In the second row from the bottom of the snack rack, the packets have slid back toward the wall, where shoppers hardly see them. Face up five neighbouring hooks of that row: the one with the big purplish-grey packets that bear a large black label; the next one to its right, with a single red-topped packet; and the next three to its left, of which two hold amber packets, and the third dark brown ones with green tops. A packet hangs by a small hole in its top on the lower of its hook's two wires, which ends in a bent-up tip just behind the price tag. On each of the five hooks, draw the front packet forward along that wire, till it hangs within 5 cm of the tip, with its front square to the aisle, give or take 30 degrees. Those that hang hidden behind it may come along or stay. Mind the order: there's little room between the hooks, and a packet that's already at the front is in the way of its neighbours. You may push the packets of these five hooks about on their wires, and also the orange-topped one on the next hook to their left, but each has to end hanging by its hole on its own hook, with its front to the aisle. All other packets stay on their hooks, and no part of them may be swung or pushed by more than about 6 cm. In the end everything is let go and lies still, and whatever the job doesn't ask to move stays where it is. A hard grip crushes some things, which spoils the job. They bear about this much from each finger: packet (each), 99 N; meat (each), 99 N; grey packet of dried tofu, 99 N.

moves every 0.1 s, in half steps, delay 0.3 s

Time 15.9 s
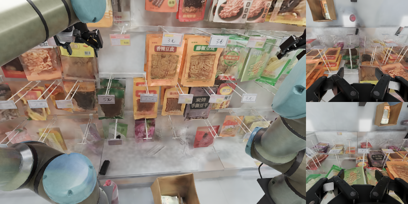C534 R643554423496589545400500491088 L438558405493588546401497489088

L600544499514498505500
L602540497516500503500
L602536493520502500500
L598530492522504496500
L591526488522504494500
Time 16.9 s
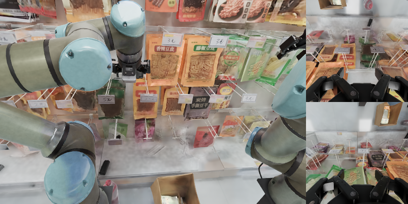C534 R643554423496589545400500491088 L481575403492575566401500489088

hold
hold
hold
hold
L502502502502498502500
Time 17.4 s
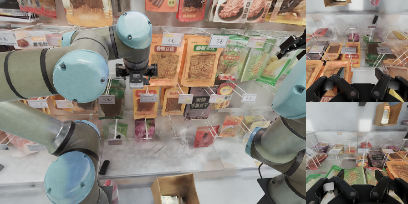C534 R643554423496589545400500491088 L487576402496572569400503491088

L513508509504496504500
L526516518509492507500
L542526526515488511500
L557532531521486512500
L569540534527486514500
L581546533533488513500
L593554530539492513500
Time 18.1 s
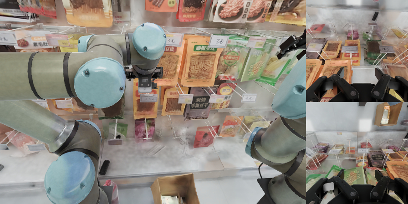C534 R643554423496589545400500491088 L492579406489567574401499485088

L604560523545498510500
L612566516547504508500
L619572506549512506500
L622578495547520504500
L621586483542528500500
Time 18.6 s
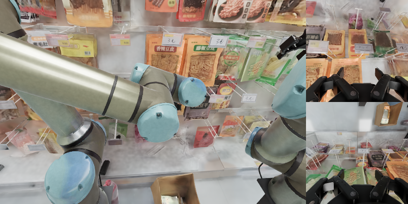C534 R643554423496589545400500491088 L512590412478541588403495478088

L616592474536534499500
L608596467532538497500
L595594460526538498500
L581592457520538498500
L567584458514534499500
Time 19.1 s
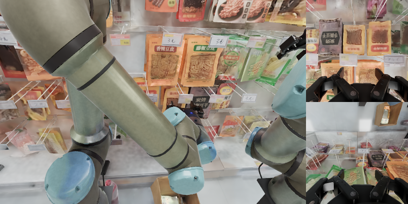C534 R643554423496589545400500491088 L539609410496509600400499496088

L553574463510530499500
L538556471504522498500
L522536480502514500500
L509516491500506500500
L504504498
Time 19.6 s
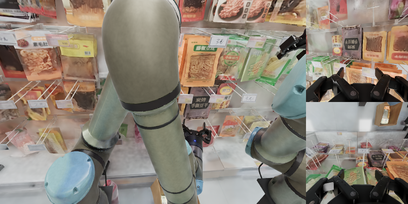C534 R643554423496589545400500491088 L555628401523495597403499523088

hold
hold
hold
L510500503502502498500
L533500513504504498500
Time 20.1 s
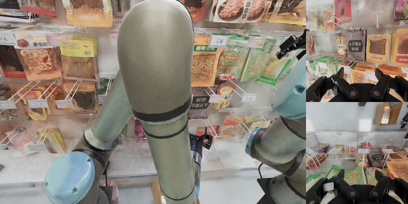C534 R643554423496589545400500491088 L557631399527495596404499527088

L569500530508506495500
L603502551509508493500
L627506573511512493500
L641514594513514493500
L643522616514516495500
L636530635514516495500
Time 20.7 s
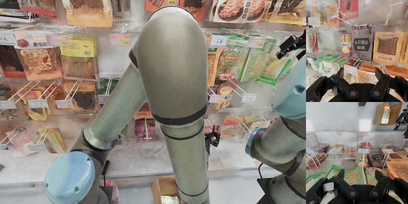C534 R643554423496589545400500491088 L571631405531489594405501531088

L623538650512518495500
L604546656512518497500
L580550656510518497500
L557550646508516499500
L539546625504514500500
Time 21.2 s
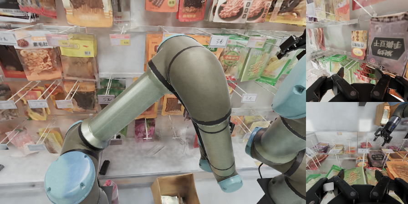C534 R643554423496589545400500491088 L601637433542478588410502544088

L522538596504510502500
L509526559502506500500
L502514528
L501506506
hold
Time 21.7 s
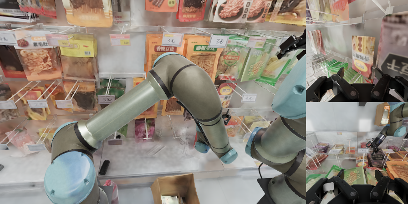C534 R643554423496589545400500491088 L613646462551474582415500553088

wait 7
L501500512
L504500524
L507500534
L509500533
L509500531
L509498533
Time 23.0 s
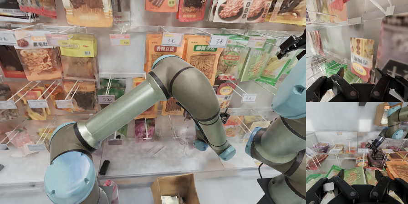C534 R643554423496589545400500491088 L613647466552473581416500554088

L507498534
L507498534
L509500531
L513500531
L515498531
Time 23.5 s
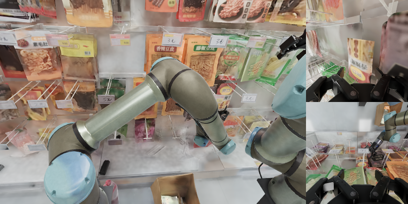C534 R643554423496589545400500491088 L615647473552473581416500554088

L517498529
L516498527500502500493
L516500523500504500493
L511498511500506500475
L508498497500508500481
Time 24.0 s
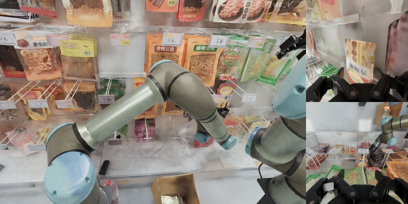C534 R643554423496589545400500491088 L618647480552473581416500554088

L503498490500508500465
L501496488500510500480
L499492488500508500465
L499492486500510498480
L501492488500508498464
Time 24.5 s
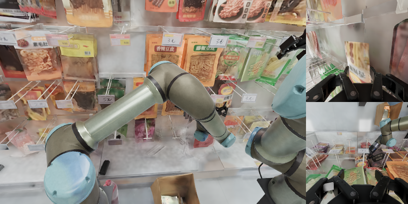C534 R643554423496589545400500491088 L620648481556474578419500558054

L501492488500510498480
L501492484500510500473
L498492480502510500489
L498490474502512500490
L497490470500512500491
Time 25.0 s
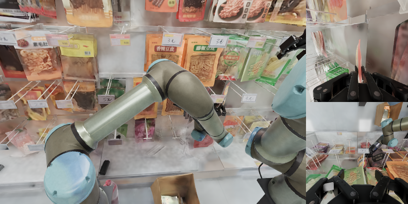C534 R643554423496589545400500491088 L620648477562474574423500564011

L497488468500514498491
L497488468500512498492
L497488468502514498492
L495488468500512500492
L499488468500514500492
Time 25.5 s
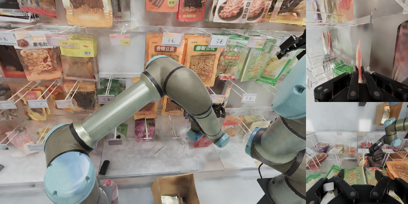C534 R643554423496589545400500491088 L619647471569474568430500571009

L499488468500514500492
L503490468500514498492
L501490470500514498492
L503490470500514498492
L503490468502514500492
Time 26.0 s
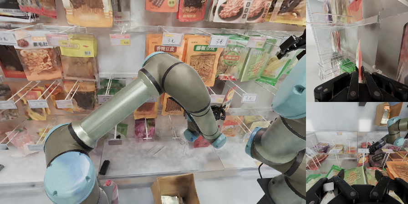C534 R643554423496589545400500491088 L619647463576474560438500578009

L501490468502514500492
L501490468500514500492
L501490468500514498492
L503490468500514498492
L503492468502514498492
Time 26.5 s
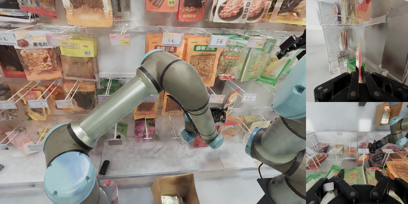C534 R643554423496589545400500491088 L619646456582474552447500584008

L503492468500514500492
L501492470500514500492
L501490470500512500492
L500492482500508498492
L501492488
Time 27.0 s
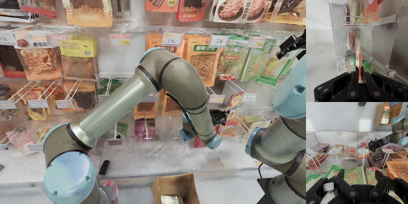C534 R643554423496589545400500491088 L620646448587474542456500590008

L503494492500504498492
L503496492
L503492492502506500492
L500494496502502500514
L500494498500502500509
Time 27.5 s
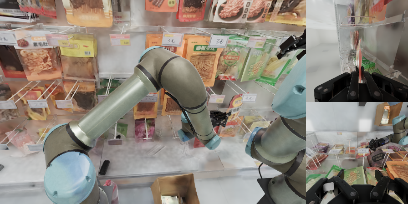C534 R643554423496589545400500491088 L620645444589474538461500592009

L492492499500498500527
L488492495500496500518
L483492493500494500517
L485492493500496498522
L488492495500496498518
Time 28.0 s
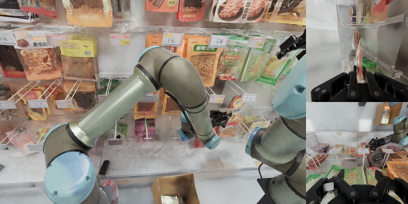C534 R643554423496589545400500491088 L619645443589474537462500593025

L488492495502496498517
L490492497
L490492497502496500518
L492492497500496500518
L492492497500496500518
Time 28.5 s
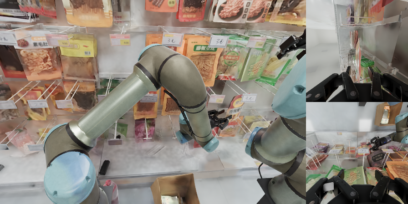C534 R643554423496589545400500491088 L616645442588474540459500591053

L494490497500498500505
L494492497
L496492496
L496494498
L494484497500496498517
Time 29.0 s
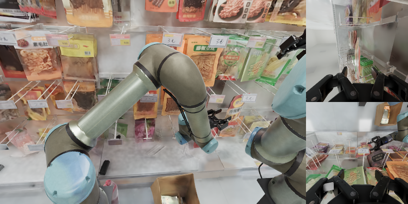C534 R643554423496589545400500491088 L614644441587474542456500590071

L491478493500492498517
L494480495500492498517
L498488498502498500505
L500494500
L500494500
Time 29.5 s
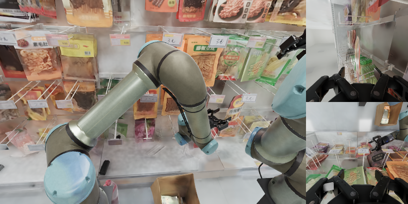C534 R643554423496589545400500491088 L612642440586474545454500589086

L500494502
L502494502
L502496500
L500496500
hold
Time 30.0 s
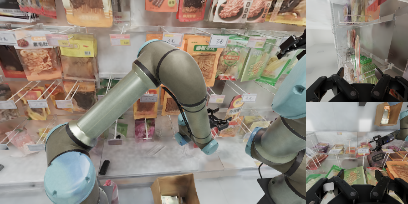C534 R643554423496589545400500491088 L612642440585474545454500589088

hold
hold
hold
L490504503500496500500
L464508507500486498500
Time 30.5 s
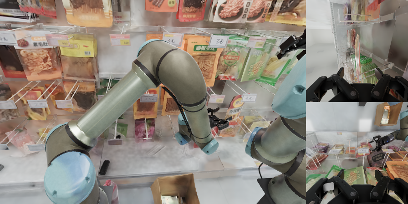C534 R643554423496589545400500491088 L612641440585473545453500589088

L427514512500472498500
L391518515502460498500
L365518516502452500500
L351518513500450500500
L352516507498454500500
L374512505498464500500
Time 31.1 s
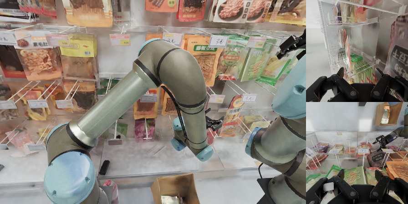C534 R643554423496589545400500491088 L598644443575472560438500578088

L416508501498476500500
L462502501500490500500
L492500499
hold
hold
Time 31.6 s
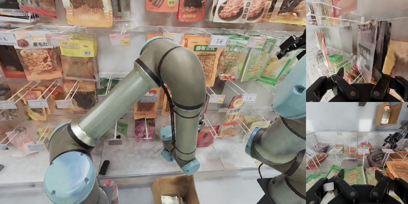C534 R643554423496589545400500491087 L571647444555473579418500557088

hold
L503502512
L506502522
L507502532
L507502532
L509502531
L511502531
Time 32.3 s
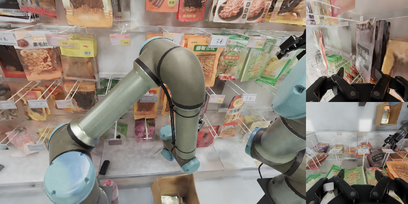C534 R643554423496589545400500491087 L571646446555473579418500557088

L513502529
L513502529
L517502529
L517502529
L514502523500502500484
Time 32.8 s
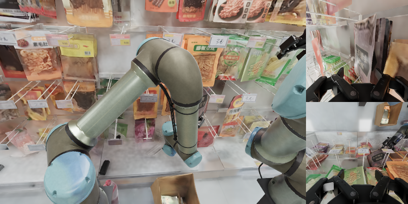C534 R643554423496589545400500491087 L573646453555473579418500557088

L508502517500506500484
L501502510500508500467
L497500506498508500482
L494500501498508500466
L492500499500508500481
